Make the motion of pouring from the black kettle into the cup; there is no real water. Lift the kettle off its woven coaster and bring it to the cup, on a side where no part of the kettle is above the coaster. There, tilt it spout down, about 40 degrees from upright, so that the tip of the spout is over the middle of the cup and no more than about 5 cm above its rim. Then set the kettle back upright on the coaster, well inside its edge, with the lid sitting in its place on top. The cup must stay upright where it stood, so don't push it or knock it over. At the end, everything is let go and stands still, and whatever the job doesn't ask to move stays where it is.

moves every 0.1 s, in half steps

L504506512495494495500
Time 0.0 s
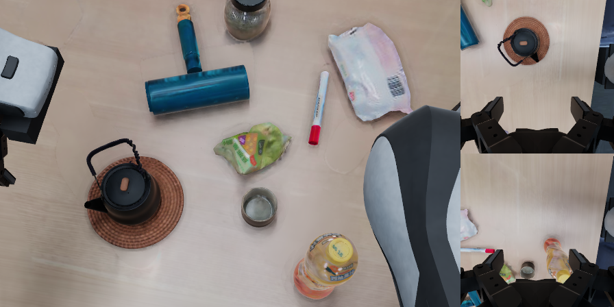C568 R557648294501600500485500401085e539564177 L436650311499600499483498402085e416563196

L505512521490486489500
L510528541483476482500
L515544558474466476500
L518562576468462475500
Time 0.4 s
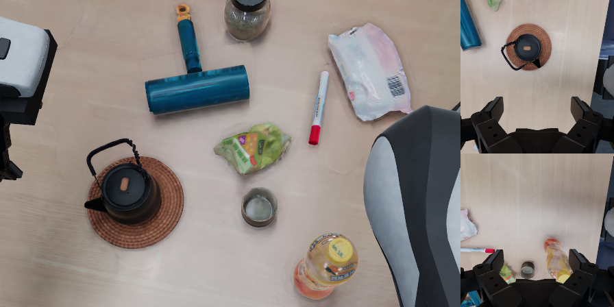C568 R557648294501600500485500401085e539564177 L437652314507600494492494400085e416561202

L515574587464460473500
L514582591460460476500
L514586591458460478500
L511564569469470484500
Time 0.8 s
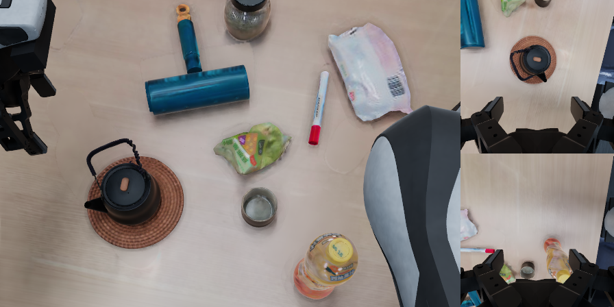C568 R557648294501600500485500401085e539564177 L439663324522596480508478403085e418556225

L512564563467470485500
L513562559465468483500
L514566554461466482500
L512570555459466482500
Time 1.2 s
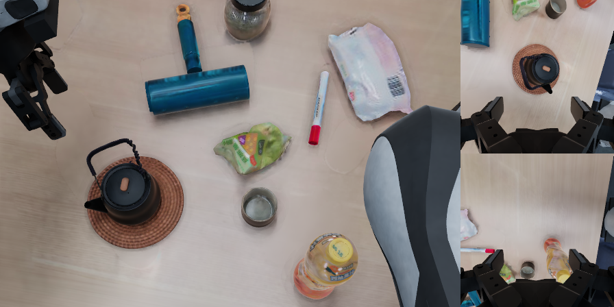C568 R557648294501600500485500401085e539564177 L440671331533590470519463409085e420557244

L511560545468474487500
L512556537468476489500
L514548528470478488500
L515540522470478488500
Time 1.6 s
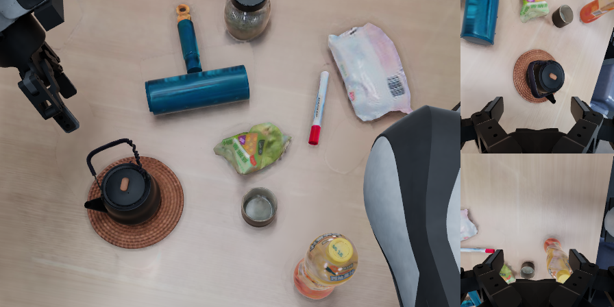C568 R557648294501600500485500401085e539564177 L442680335541583462527450418085e422561259

L511530519476482489500
L510526515478484491500
L510522511480486491500
L511520506481486493500
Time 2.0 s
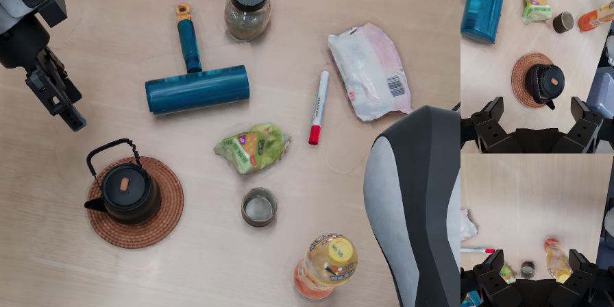C568 R557648294501600500485500401085e539564177 L443683336545578458530442424085e422564266

L511520506481486493500
L511522506481486493500
L511522506480486491500
L509518507483488493500
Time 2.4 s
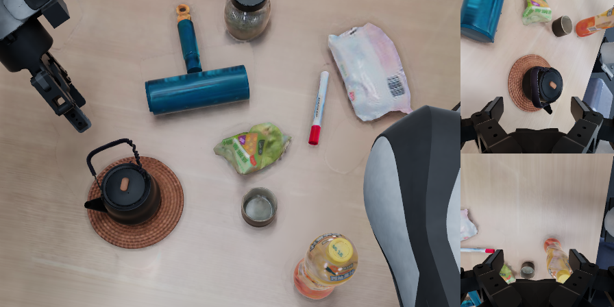C568 R557648294501600500485500401085e539564177 L444686336549574455532436430085e422566269

L507512507487490494500
L505508507491492495500
L505502507493494497500
L505500507493494497500
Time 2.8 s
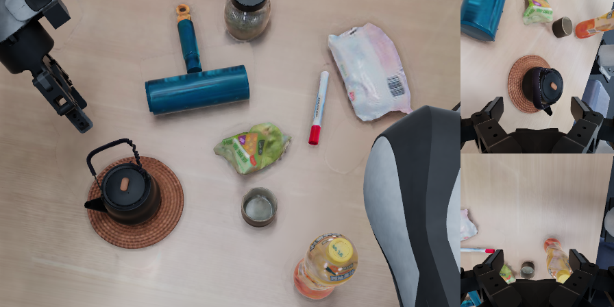C568 R557648294501600500485500401085e539564177 L444687336550573454533434432085e422567272

L505500505493494497500
L503502506495496497500
L501506504
L500506502
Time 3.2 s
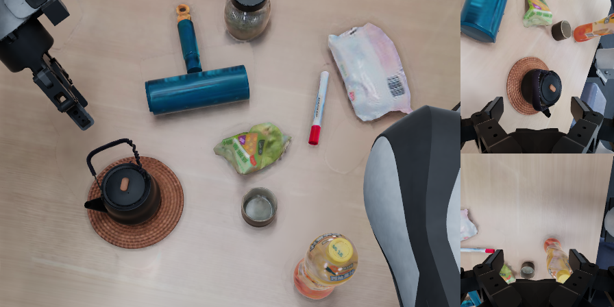C568 R557648294501600500485500401085e539564177 L444687337552571453533432434085e422568273

hold
hold
hold
L502496500
L502496500
L502496498
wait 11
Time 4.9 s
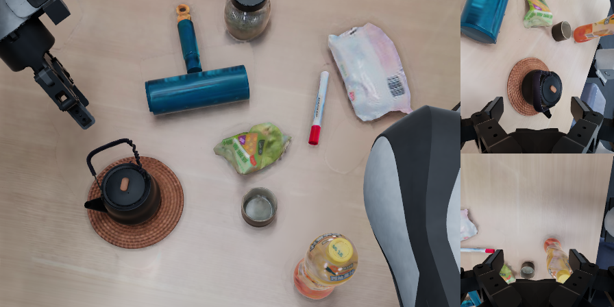C568 R557648294501600500485500401085e539564177 L445687337552571453533432434085e422568273

hold
hold
L499502496
L499502496
hold
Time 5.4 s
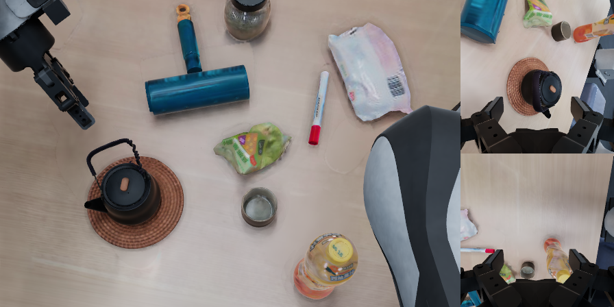C568 R557648294501600500485500401085e539564177 L445687337552571453533432434085e422568273

hold
L511518490500500500485
L522534483500500500485
L522534485502500500486
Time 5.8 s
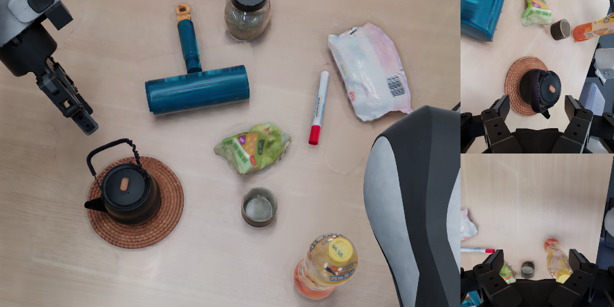C568 R557648294501600500485500401085e539564177 L446689335552571452533432435070e422568273

L526540484502500500485
L524538486504500499485
L523538490504500499487
L521532493
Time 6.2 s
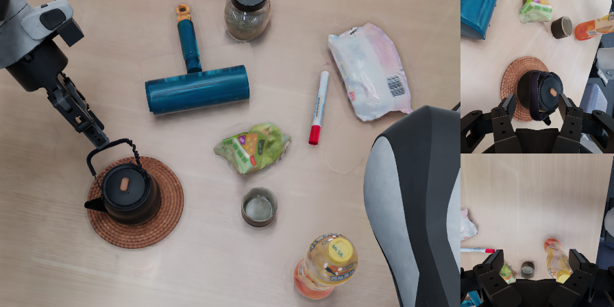C568 R557648294501600500485500401085e539564177 L449693332552571452532432435055e422568273

L519530495502500502487
L518528499502500502487
L518526499502500502488
L516524502
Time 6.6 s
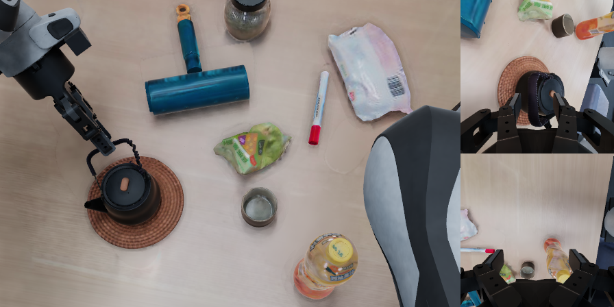C568 R557648294501600500485500401085e539564177 L450695330552571452533432435042e423568273

L514524502502500500493
L515526504502500500493
L513524504502500500492
L513524506
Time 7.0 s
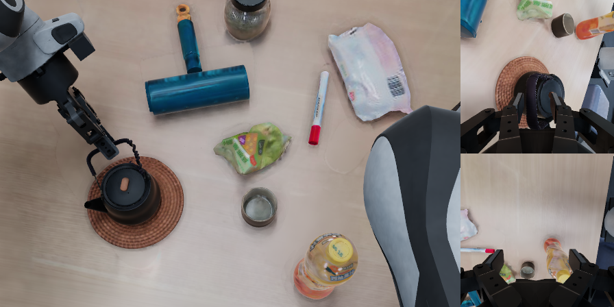C568 R557648294501600500485500401085e539564177 L451696329552571452533432435034e423568273

L511522508502500500489
L510520511504500499490
L508518511504500499491
L506518511
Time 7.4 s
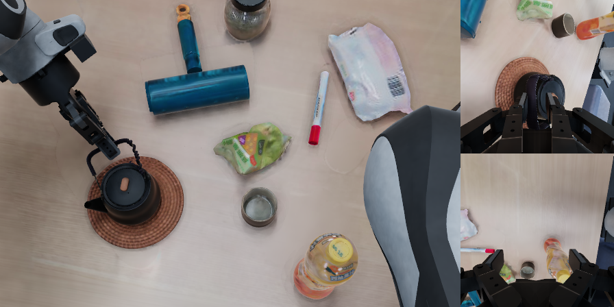C568 R557648294501600500485500401085e539564177 L452697329552571452533432434024e424568273

L505516509
L505516507
L503514506
L501510504
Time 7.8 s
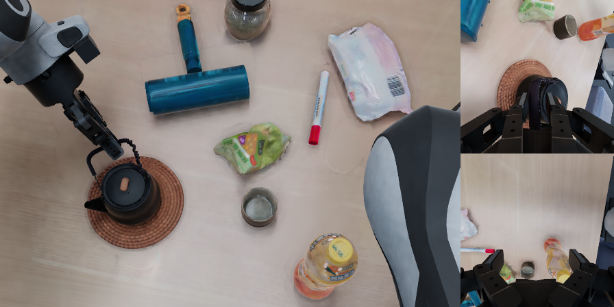C568 R557648294501600500485500401085e539564177 L453698329552571453532433433024e424568274

L497506505
L497502507
L497498507500500500476
L499496506500500500476
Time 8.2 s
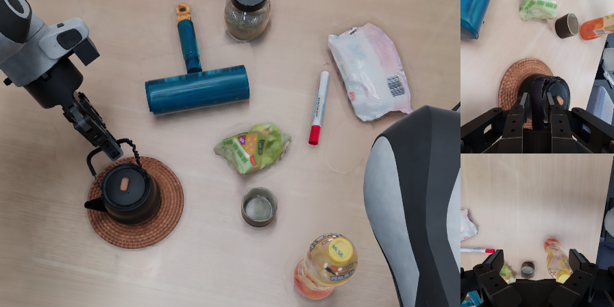C568 R557648294501600500485500401085e539564177 L452699329552571453533433434014e424569274

L501496506500500500478
L503498504498500500494
L502498502498500500494
L502498502498500500494
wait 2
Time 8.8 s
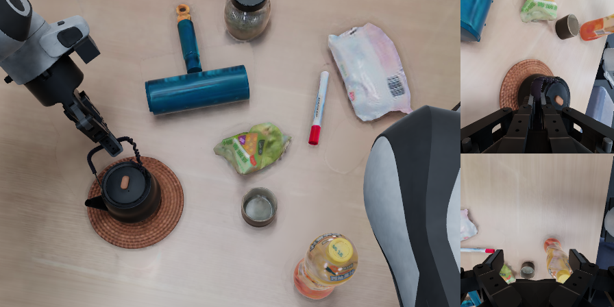C568 R557648294501600500485500401085e539564177 L453699330552571453532433433006e424569275

hold
hold
hold
hold
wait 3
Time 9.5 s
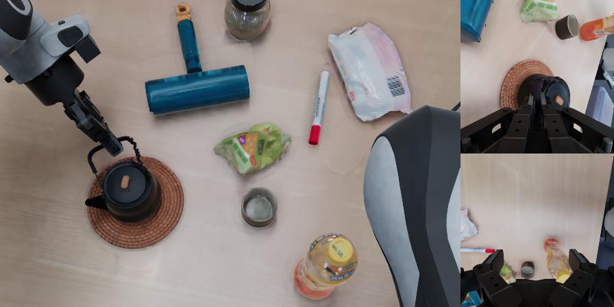C568 R557648294501600500485500401085e539564177 L453699330552571453532433434006e424569275

hold
hold
hold
L500494498509500505494
L499488496515500508494
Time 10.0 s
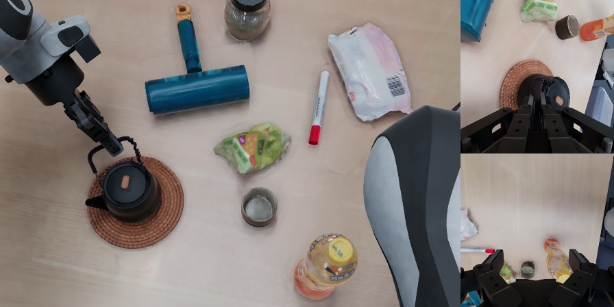C568 R557648294501600500485500401085e539564177 L453699330552571453533433434006e425569274

L501482494528500514494
L500476490540500520494
L499470482548500525494
L498466474551500527494
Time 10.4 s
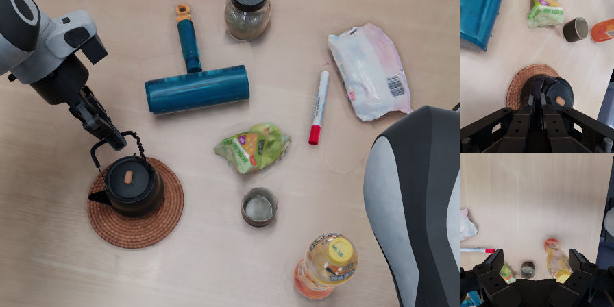C568 R557648294501600500485500401085e539564177 L454697332547581465537446425006e425564266

L497466466553500526494
L494466462551502527494
L494468458551502527494
L494470458551502529494
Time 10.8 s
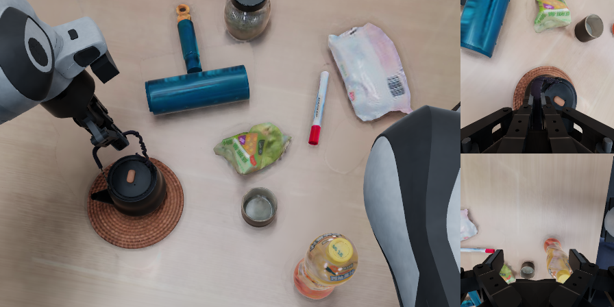C568 R557648294501600500485500401085e539564177 L456694331537592486543469415006e425558251

L493470457549502527494
L493472457549504527494
L493450457544504526494
L492426459542504522494
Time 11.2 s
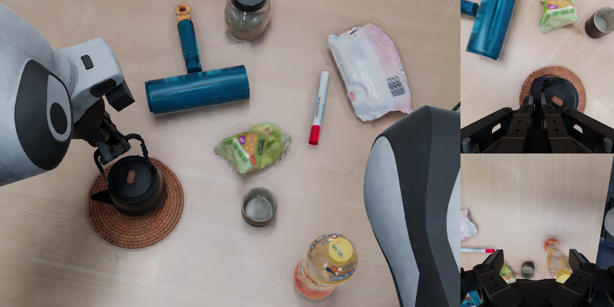C568 R557648294501600500485500401085e539564177 L457690327526596505545492411006e424556236

L489392467531504516494
L485360478524502509494
L478382487517502505494
L472418490513500506494
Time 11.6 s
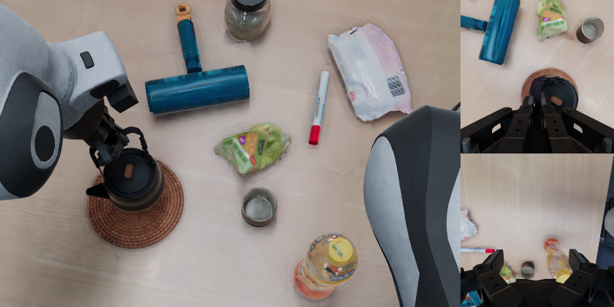C568 R557648294501600500485500401085e539564177 L459676325524596512544500410006e421556221

L472456492511500506494
L477484493509500507494
L479496493507502507494
L481496495507502507494
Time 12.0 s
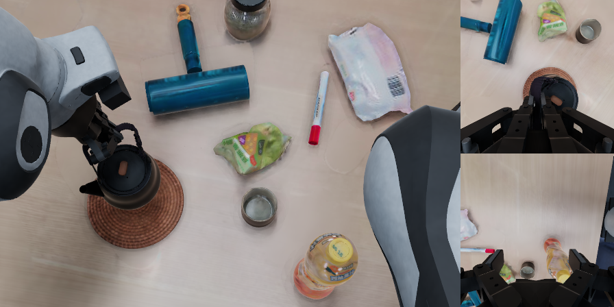C568 R557648294501600500485500401085e539564177 L457673324523596513544501410006e420557216

L483492496507500507494
L488488500509500505494
L494488499506500501494
L498490498
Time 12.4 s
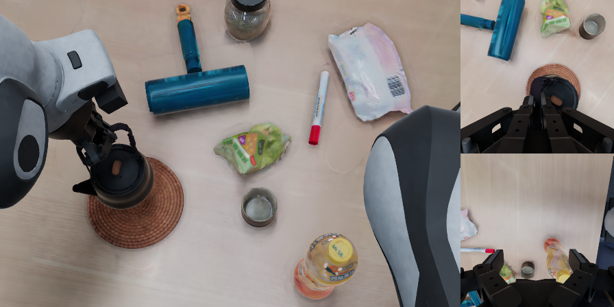C568 R557648294501600500485500401085e539564177 L456672324521597515544505410006e420557213

L500496498
hold
L502504502
L503504504
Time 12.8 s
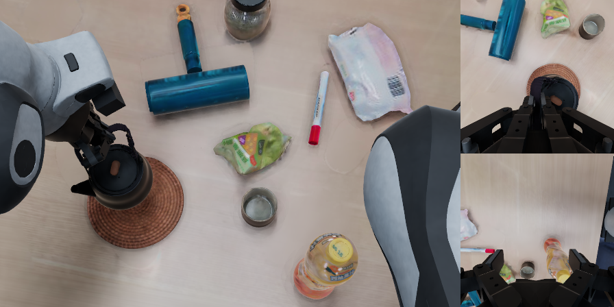C568 R557648294501600500485500401085e539564177 L455672323521596516544506410006e420558212

L503504504
L503504504
L529504504498504500494
L557504503496508499494
L585504503496512499494
L608506506493512497494
L619508508493512495494
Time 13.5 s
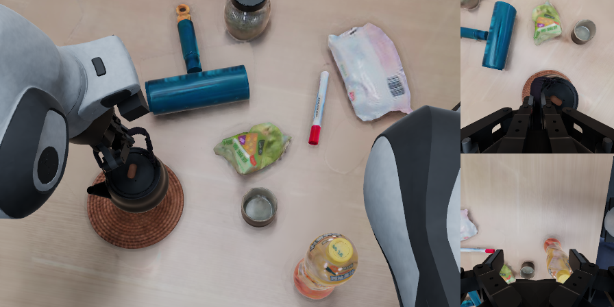C568 R557648294501600500485500401085e539564177 L464671322521597515539506408006e420557213

L621510512491512495494
L621512514491512493494
L621512514491512491494
L623512511491512491494
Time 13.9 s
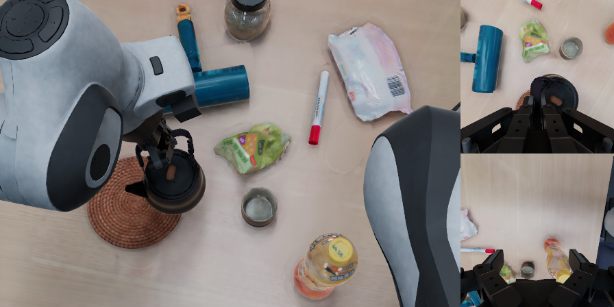C568 R557648294501600500485500401085e539564177 L478671322522597512532504405006e423556220

L625512511491512491494
L625512509491512491494
L627512507491510491494
L627512507491510493494
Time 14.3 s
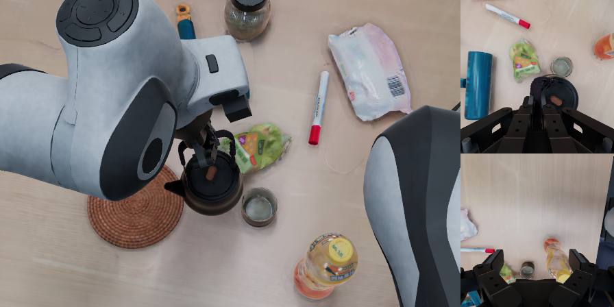C568 R557648294501600500485500401085e539564177 L493672322523597509525502403006e426556228

L627512507491510493494
L627512507491512493494
L625512507493512495494
L623512508493512495494
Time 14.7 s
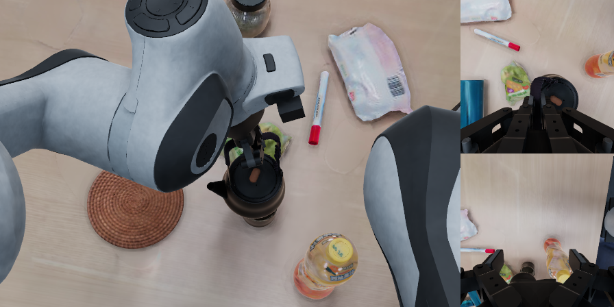C568 R557648294501600500485500401085e539564177 L509672322526596505519500402006e431556236

L620510506496514488494
L620506504499516480494
L598506503499512480494
L571504501499512470494
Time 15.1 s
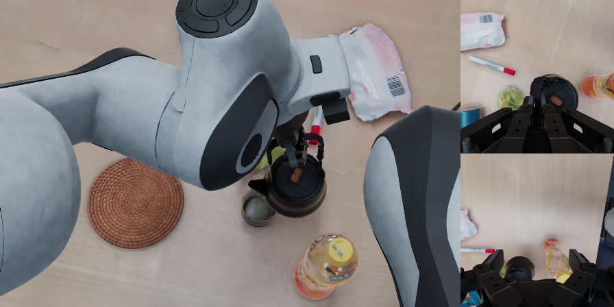C568 R557648294501600500485500401085e539564177 L523671322533594505513500401006e435557241

L546500499500510462494
L516502500501508453494
L490506498503504453494
L469514493505502455494
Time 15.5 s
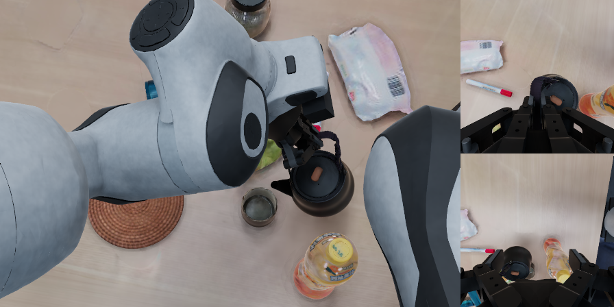C568 R557648294501600500485500401085e539564177 L526672322554584503509498400006e435558242

L458514492507502454494
L456512491507500456494
L462508488506502459494
L472502486504502463494
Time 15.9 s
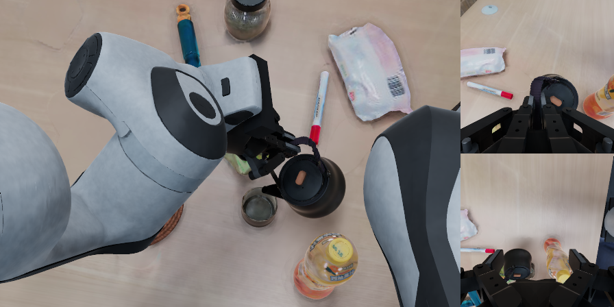C568 R557648294501600500485500401085e539564177 L519677322569572506509499400006e434557243

L480496489503502467494
L487494492504500471494
L493492493502500473494
L495492495502500475494
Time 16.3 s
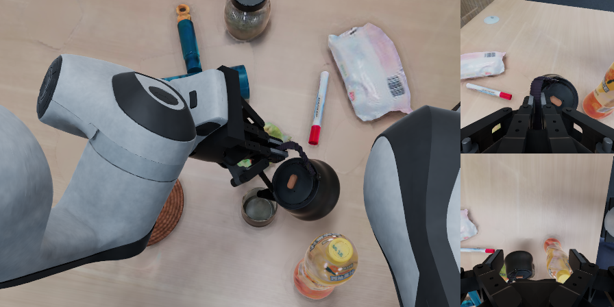C568 R557648294501600500485500401085e539564177 L515679321576565506508499400006e433557244

L495494495502500475494
L495496497502500475494
L498496498503498477494
L502494500501498482494
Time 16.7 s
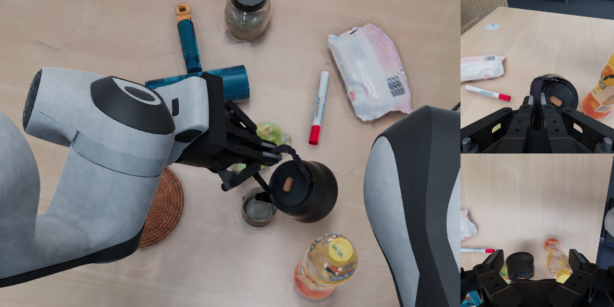C568 R557648294501600500485500401085e539564177 L513679320580559506508499400006e432557244

L507494503502498486494
L510492502502498488494
L513490504502498488494
L512490502500498488494
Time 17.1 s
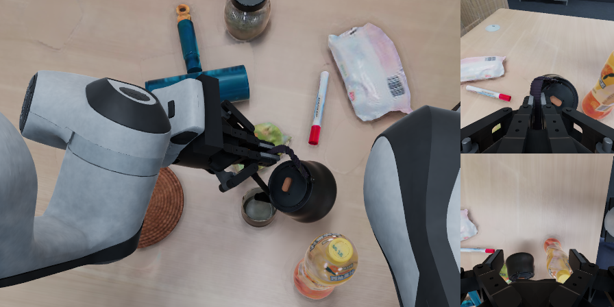C568 R557648294501600500485500401085e539564177 L513679320581558506508500400006e432557245

L512492502500498488494
L509494503501498492494
L505498503
hold
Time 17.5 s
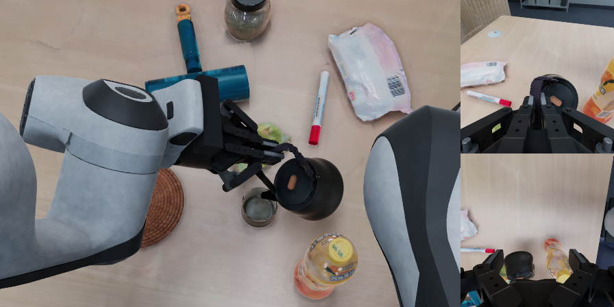C568 R557648294501600500485500401085e539564177 L514678320583555507509500400006e432557245

hold
hold
hold
hold
hold
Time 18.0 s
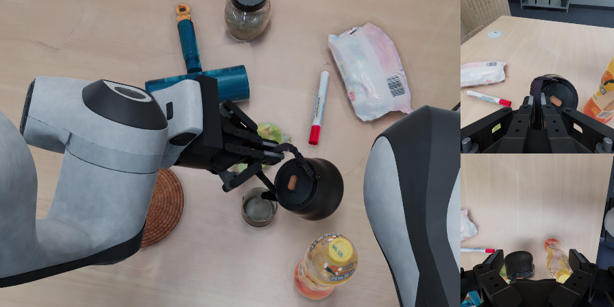C568 R557648294501600500485500401085e539564177 L514678320583555507509500400006e432558245

hold
L510490502499500508494
L519482503499500518494
L535470505497500535494
L549460503495502547494
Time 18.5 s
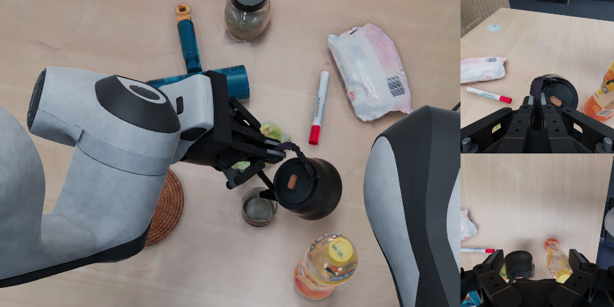C568 R557648294501600500485500401085e539564177 L516679321578562506508499400006e433558244

L559452501494500554494
L559448503498498553494
L552454506500496553494
L542460510502496552494
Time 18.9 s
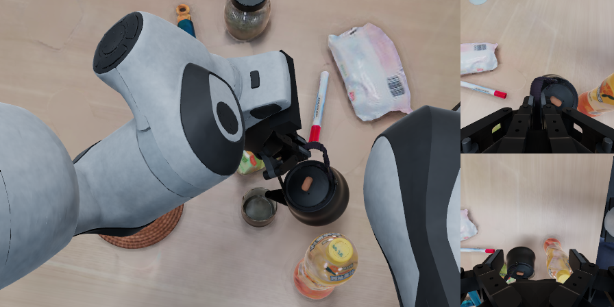C568 R557648294501600500485500401085e539564177 L524675320558582500506495400006e435558243

L522464515504496552494
L509464519504496552494
L476458518504496540494
L450452520505496532494
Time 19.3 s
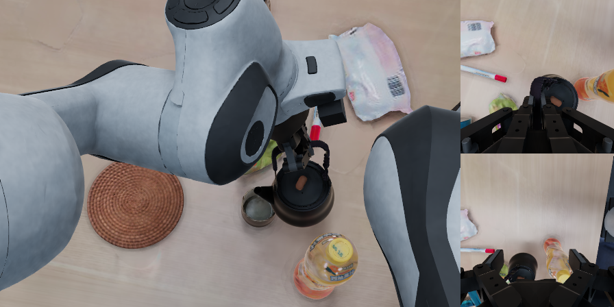C568 R557648294501600500485500401085e539564177 L523672320535593498507495400006e435557242

L434450520506496523494
L418448517508496515494
L411444512509496509494
L404444507513496506494
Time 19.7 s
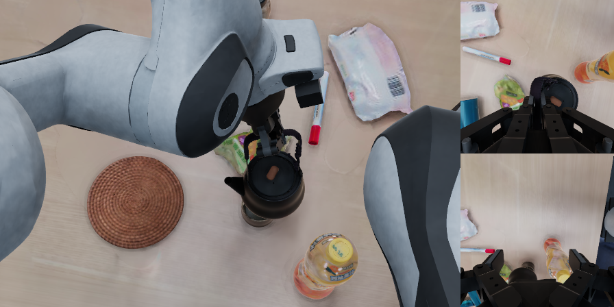C568 R557648294501600500485500401085e539564177 L512668322530595496509493401006e432557239

L421454502513500506494
L419462498513500504494
L415468497513500504494
L405472498512500502494
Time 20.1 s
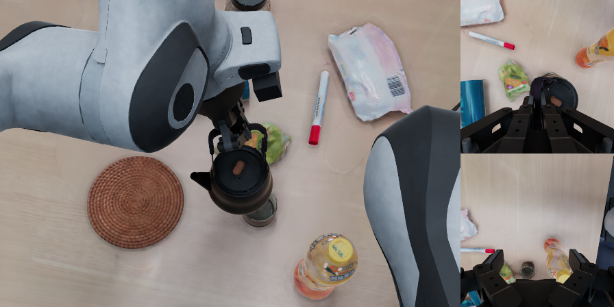C568 R557648294501600500485500401085e539564177 L500666323528596497510494401006e428556232

L425474497510500502494
L421480498510500502494
L421484498510502500494
L411488500510502500494
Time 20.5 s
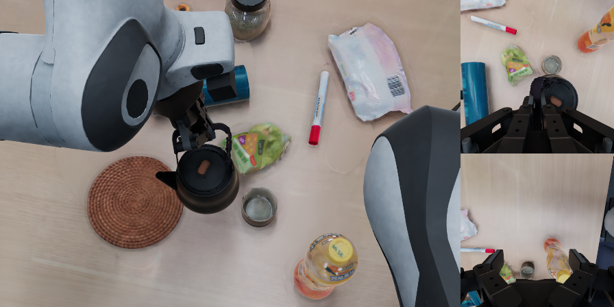C568 R557648294501600500485500401085e539564177 L489666323528596497510494401006e425556228

L429486499510500500494
L427494499510500500494
L425500497510500500494
L417506499510500500494
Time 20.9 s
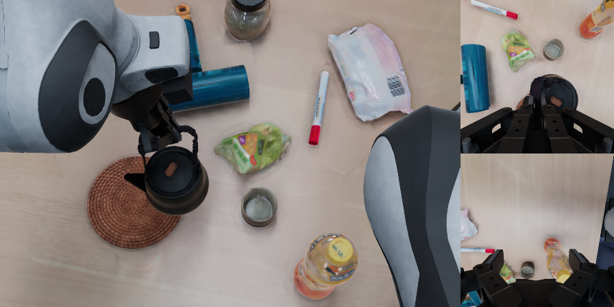C568 R557648294501600500485500401085e539564177 L477669323528596497510494401006e423556225

L433502500510500500494
L438512501512500502494
L440524503512500502494
L436536506512500502494
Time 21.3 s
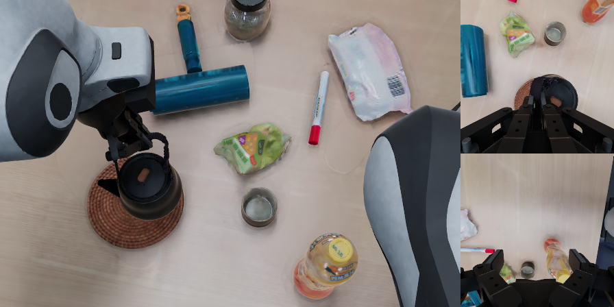C568 R557648294501600500485500401085e539564177 L467674322528596496510493401006e422556225

L448528506512500502494
L461536510512500500494
L476538512512500500494
L484542515510500500494
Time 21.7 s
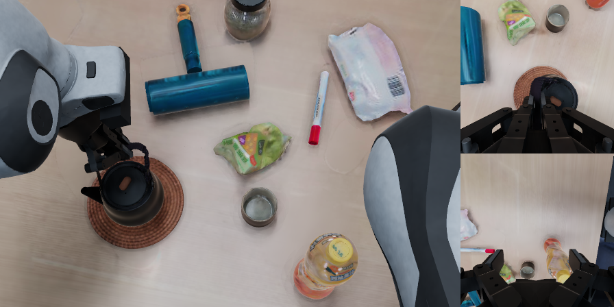C568 R557648294501600500485500401085e539564177 L460680321528596498510495401006e421556226

L488536516509500503494
L495534519509500503494
L501528520509500503494
L505524519508500501494
